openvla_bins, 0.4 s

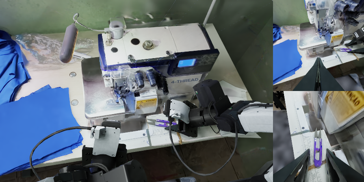R 110 105 744, -69 23 69, 13 -90 42, 42. L -74 118 592, 1 -50 86, 99 9 4, 0. Camera 709, 8 -52 -85

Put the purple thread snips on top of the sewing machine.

128 132 134 127 128 128 109 128 128 128 128 128 128 0
